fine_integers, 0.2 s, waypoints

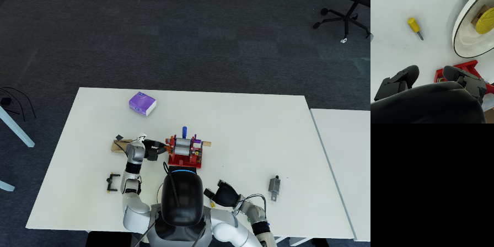R 160 -139 84, 50 31 -81, -1 93 36, 38, tips -15 60 130, -16 107 127, -50 43 60. L 326 79 138, -11 -99 -1, 73 -7 -68, 21, tips 6 67 124, 8 95 129, 45 40 55. Camera -152 3 1053, 56 -1 -83, 2 -100 3
16021,-13936,8392,1200,25817,4771,3792,-1517,6035,13034,-1613,10663,12748,-4975,4292,5980,32643,7851,13769,8708,17260,-17973,2119,597,6730,12356,815,9545,12941,4500,3976,5470

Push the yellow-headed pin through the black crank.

13717,-14392,7318,-1037,26308,3457,4366,-1505,6121,13022,-1595,10598,12737,-4973,4294,5964,32622,7861,13751,8708,17278,-17979,0,595,6757,12344,826,9590,12957,4500,3976,5466
